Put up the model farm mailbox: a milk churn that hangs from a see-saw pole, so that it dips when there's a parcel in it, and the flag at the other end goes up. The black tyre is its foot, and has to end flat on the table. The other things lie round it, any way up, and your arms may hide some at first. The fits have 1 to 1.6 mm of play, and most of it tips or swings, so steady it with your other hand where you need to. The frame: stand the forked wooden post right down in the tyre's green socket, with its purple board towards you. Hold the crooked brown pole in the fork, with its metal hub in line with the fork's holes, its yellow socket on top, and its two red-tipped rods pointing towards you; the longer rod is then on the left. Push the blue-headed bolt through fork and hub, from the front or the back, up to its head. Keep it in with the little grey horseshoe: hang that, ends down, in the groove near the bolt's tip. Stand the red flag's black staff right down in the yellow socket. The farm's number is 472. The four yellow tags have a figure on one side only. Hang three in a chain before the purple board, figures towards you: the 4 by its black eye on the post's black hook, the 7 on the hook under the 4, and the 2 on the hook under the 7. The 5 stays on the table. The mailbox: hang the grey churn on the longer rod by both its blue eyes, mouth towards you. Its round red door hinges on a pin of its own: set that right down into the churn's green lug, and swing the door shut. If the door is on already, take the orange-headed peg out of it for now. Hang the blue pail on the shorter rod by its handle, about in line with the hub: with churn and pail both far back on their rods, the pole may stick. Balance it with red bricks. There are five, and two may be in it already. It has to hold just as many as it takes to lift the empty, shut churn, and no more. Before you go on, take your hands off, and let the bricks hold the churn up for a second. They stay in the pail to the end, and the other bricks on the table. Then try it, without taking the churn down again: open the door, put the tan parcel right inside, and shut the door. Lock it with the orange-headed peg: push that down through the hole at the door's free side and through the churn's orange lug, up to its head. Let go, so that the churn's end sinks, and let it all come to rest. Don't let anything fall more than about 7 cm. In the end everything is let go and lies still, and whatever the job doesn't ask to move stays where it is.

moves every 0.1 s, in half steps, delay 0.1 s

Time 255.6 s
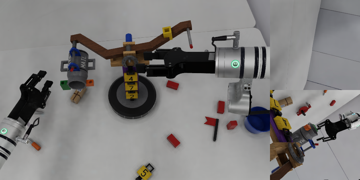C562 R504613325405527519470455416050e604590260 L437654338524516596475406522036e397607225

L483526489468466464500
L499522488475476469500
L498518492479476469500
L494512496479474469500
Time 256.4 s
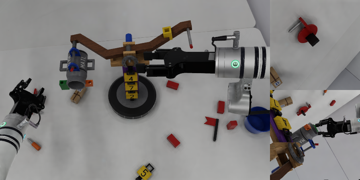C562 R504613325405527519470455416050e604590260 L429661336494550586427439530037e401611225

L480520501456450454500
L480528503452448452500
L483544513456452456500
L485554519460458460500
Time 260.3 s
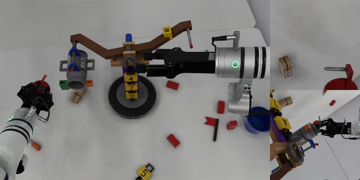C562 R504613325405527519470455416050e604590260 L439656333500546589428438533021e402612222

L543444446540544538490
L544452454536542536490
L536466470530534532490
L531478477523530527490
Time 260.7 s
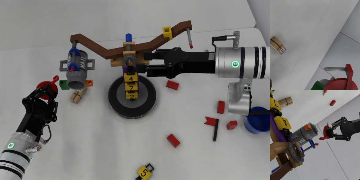C562 R504613325405527519470455416050e604590260 L448646325517525595452417530021e399610208

L536470496528534531490
L548464504536542536490
L555474521544548544490
L554482537550552546490
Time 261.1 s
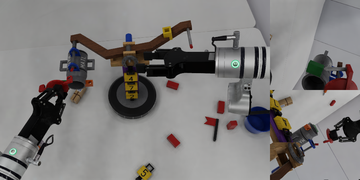C562 R504613325405527519470455416050e604590260 L458641324542509590481403518021e394605215

L536496532538538534490
L523506519525524521490
L514510507510510508490
L508500504e506506502
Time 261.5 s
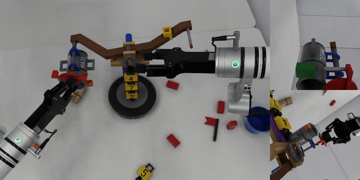C562 R504613325405527519470455416050e604590260 L463642328557501582500400502021e391602231

L504496500
L502500496
L504500498
hold
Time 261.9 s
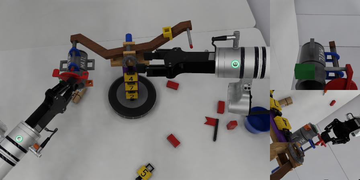C562 R504613325405527519470455416050e604590260 L463642329557501582500400501021e392603231

hold
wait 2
L500512498
L500522498
L500526500
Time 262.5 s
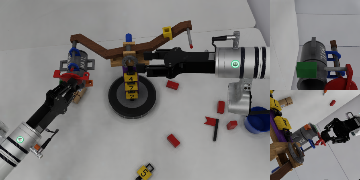C562 R504613325405527519470455416050e604590260 L463643328557501582500400501021e393603232

L502522502
L500522500
L500522500
L500522500
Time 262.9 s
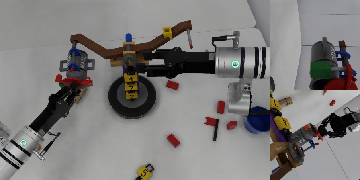C562 R504613325405527519470455416050e604590260 L463649328557501582500400501021e396606233

L502522500
L502520500
L502520502
L504512504500492500490
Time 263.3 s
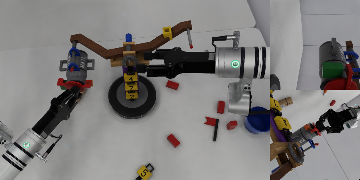C562 R504613325405527519470455416050e604590260 L463653328557501582500400501021e399609233

L506504508500482500490
L506500506500480496490e524528457
L504502504498482496490e528528459
L502504500498490498490
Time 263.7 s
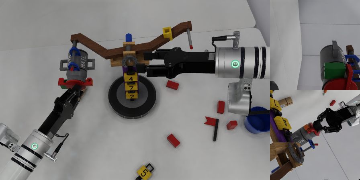C562 R504613325405527519470455416050e604590260 L464653330547500588500400500021e403612229

hold
hold
hold
hold
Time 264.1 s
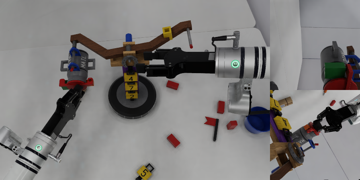C562 R504613325405527519470455416050e604590260 L464653330546500589499400501021e404614227

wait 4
R520522497494502496466 L500500500500500500514
R540544496487504489466 L500500500500500500508
R570576495471508475478 L491500482500500500505
R588592494462512466495 L482500461
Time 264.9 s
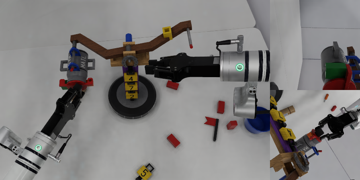C562 R511622324408536518464448423016e605586260 L463653329545500589499400501029e403613226

R598596499454522454500 L479494445500506506500
R600594501449528447500 L479488441501510512500
R600582507455532442500e500424536 L504462456505530530500
R598578511455536440500e484434547 L534438470506548544500
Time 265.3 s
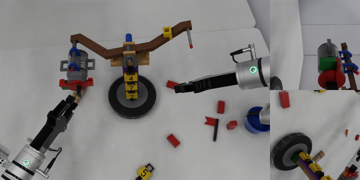C562 R529640322427567514436441451016e608574263 L461651319551503586506400500029e397608222

R592576508461538440500 L552420499516556549500
R592574510467542440500 L561426515518560549500e449386608
R590580510473544441500 L567426525520560543500
R588588508477544439500 L565422529526560539500
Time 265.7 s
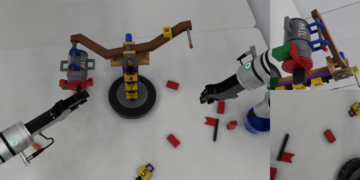C562 R552660323472596505404472499016e600565275 L474636319580519557535408482029e385584240

R568592501484538449500 L567420529526560533500
R550592500490530457500 L570408533529558527500
R532576498493520472500 L575404528525550521500
R512556499497512482500 L575408522521544515500
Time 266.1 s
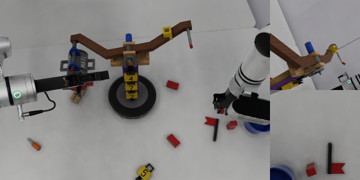C562 R564677323502600499403502523016e590568284 L485622324591528531539419458029e390566261

R504528500498506492500 L557428515516530509500e548464544
R496508500 L544450510510518506500e533482526
R498498504 L522482501504508504500
L508494500
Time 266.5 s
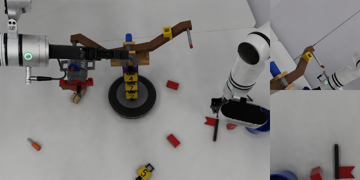C562 R566682322507600498404508527016e585573287 L496609328593532517535425444029e399558270

hold
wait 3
R497530486
R495560472
R498574466
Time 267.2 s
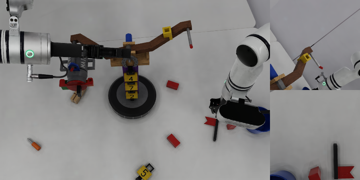C562 R565687321508600499404508527016e584576286 L496609327593532516535425443029e400557270

R497572472
R501558486
R502548490
R502526498
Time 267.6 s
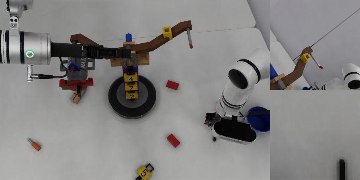C562 R565698318507600498404508527016e583582285 L496609327593532516535425443029e400557270

R500510496
R500502498500500498484
R500502498500500498484
R498500500500498500493
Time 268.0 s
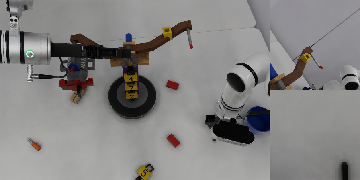C562 R565700317508600498404508527007e582584285 L496609327593532516535425443029e400557270

R498500500500500500494
R500500498500500500494
R500500498500500500494e502508494
hold
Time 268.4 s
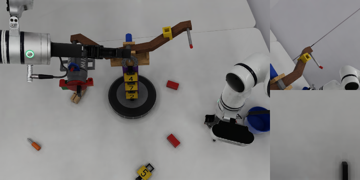C562 R565700318508600499404508527007e582584284 L496609327593532516535425443029e400557270

R502502496
hold
hold
hold
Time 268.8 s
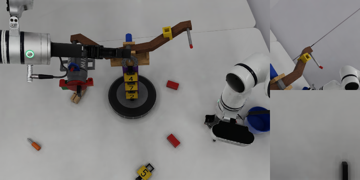C562 R565700317508600498404508527007e582585284 L496609327593532516535425443029e400557270

R500480502
R502458500
R496440510510496500494
R487432517518494501494
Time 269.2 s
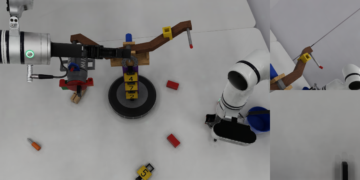C562 R564694317508600500404507527007e585580284 L496609327593532516535425443029e400557270

R467416528532486500494
R450400538542482498494
R428396543548476498494
R426398544550478496494
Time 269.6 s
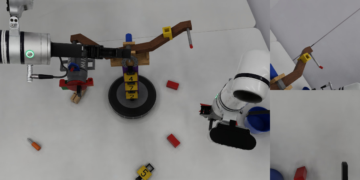C562 R556678321507597522402502521007e590570284 L496609327593532516535425443029e400557270

R420398540550478496494
R420396538552478495494
R418396534552478493494
R418394532552480493494
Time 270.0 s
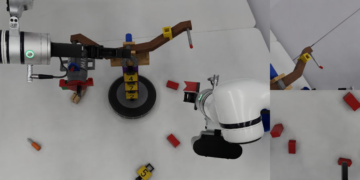C562 R539655330505580560400501507007e583569288 L496609327593532516535425443029e400557270

R422390534554482493494e423538526
R426388534555482491494e421538520
R436390537551484490494
R440388543551486490494
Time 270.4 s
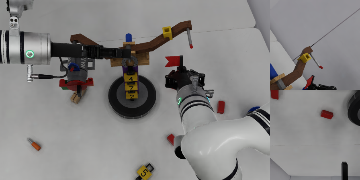C562 R527635336502555583400507498007e570574292 L496609327593532516535425443029e400557270

R449384556553488491494
R455386560553488489494e466500504
R471410559551492488494e484518497
R483442553546494492494
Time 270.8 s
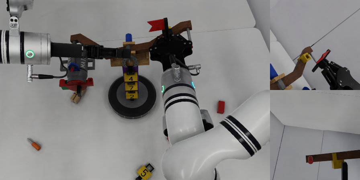C562 R518613348497521598402517493007e560575294 L496609327593532516535425443029e400557270

R494480534532496494494
R497500518520498495494
R500508506508500498494
R502504502
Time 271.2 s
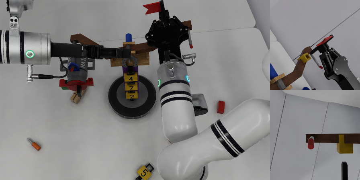C562 R517609354495501600403523495007e559580293 L496609327593532516535425443029e400557270

hold
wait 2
R502508500
R504520500498500500494
R504526500
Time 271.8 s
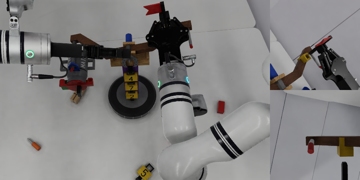C562 R517610354495500600403523495007e560582292 L496609327593532516535425443029e400557270

R506520500e525534483
R506520498e527538479
R508522498
R504520500
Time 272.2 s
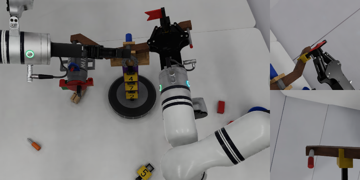C562 R518615354495501600403523495007e564588289 L496609327593532516535425443029e400557270

R504518500e517528481
R502512500e517526483
R504508498
hold
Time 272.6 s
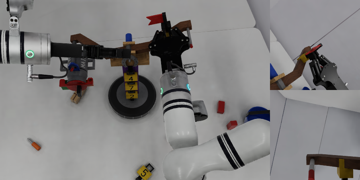C562 R518617354495502600403523495007e566592287 L496609327593532516535425443029e400557270

hold
hold
R500500500500500500514
R500500500500500500509
R500500500500500500506
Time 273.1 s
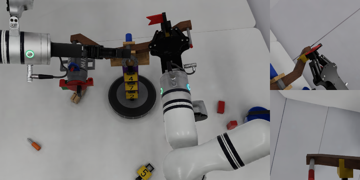C562 R518617354495501600403523495012e566592286 L496609327593532516535425443029e400557270

hold
hold
hold
R501500478
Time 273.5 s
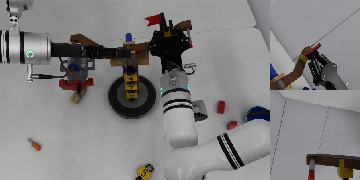C562 R518617354495501600403523495015e567592286 L496609327593532516535425443029e400557270

R502498456
R513498449500494506500
R522492451500490510500e560520469
R548486452497486512500e607516445
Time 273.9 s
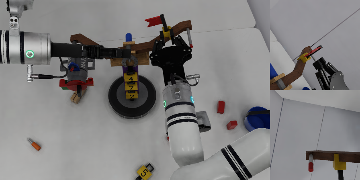C562 R520616344490501600403520490015e573594282 L496609327593532516535425443029e400557270

R560484451495484516500
R583508446495500480504
R591532440499514444500e571542393
R591564434493520430500e548560376
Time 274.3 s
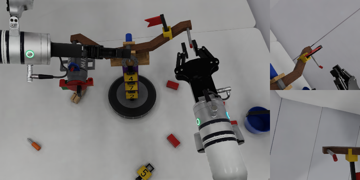C562 R534616334488504599407535488018e590599267 L496609327593532516535425443029e400557270

R590586430490522421500
R582596430486520415500
R578598430482520411500e496542382
R574596428476518411500e487534391
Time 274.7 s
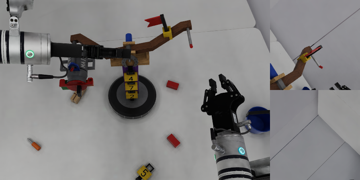C562 R549631322506512599439579494019e594608247 L496609327593532516535425443029e400557270

R572596427472516413500
R569590433468512414500
R567590437464510414500e473518437
R567592443458508416500e471516444
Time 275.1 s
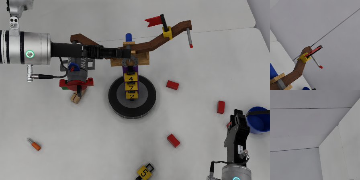C562 R566652307529522593507597475019e590614230 L496609327593532516535425443029e400557270

R567598449454508418500
R570602465452504420500
R571602477448502421500
R570596499447500431500e464518502
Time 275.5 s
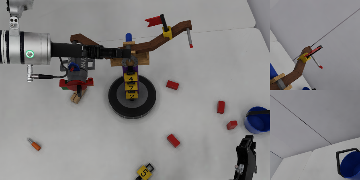C562 R581672298549530582557560444019e583617226 L496609327593532516535425443029e400557270

R565590517451500442500e461520512
R553566519464500460500
R535542524477500475500
R515518517491498488500
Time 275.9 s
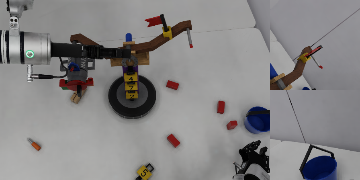C562 R593686302559534573571522433019e578620228 L496609327593532516535425443029e400557270

R502506506
R498502502
hold
hold
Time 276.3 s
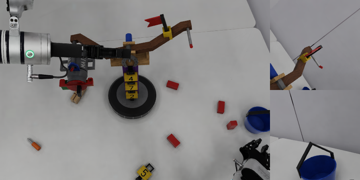C562 R593687302559534573571520433019e578620230 L496609327593532516535425443029e400557270

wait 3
R519492525
R542484548
R555490557
R555506553
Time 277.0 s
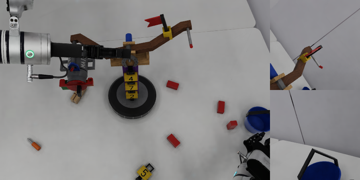C562 R598686309559534573571520433019e581619233 L496609327593532516535425443029e400557270

R542512542
R530510534
R513506517
R506500504
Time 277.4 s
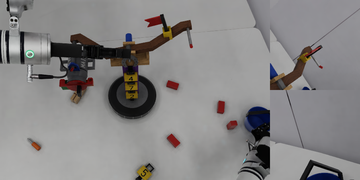C562 R605688317559534573571520433019e583618238 L496609327593532516535425443029e400557270

R502500500498500500481
R502500500498500500481
R502498500500500500491
hold
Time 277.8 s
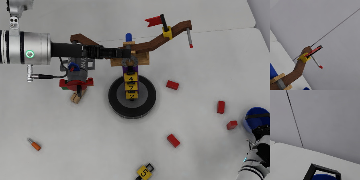C562 R605688317559535573572520433003e583617238 L496609327593532516535425443029e400557270

hold
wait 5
R502478500
R502456500
R488430505500500500498
